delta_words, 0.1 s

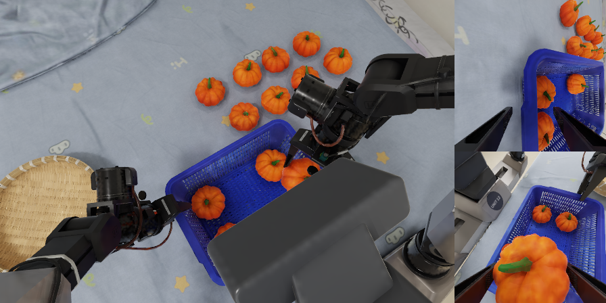R 155 560 170, -21 94 -28, -81 -1 59, 78. L -107 648 111, 47 84 28, 73 -55 42, 52. Camera 747, 0 93 37, 100 0 0

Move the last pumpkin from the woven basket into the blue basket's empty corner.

R right 6 up 1 tipright 1 close 41 L right 2 down 7 tipaway 0 close 1
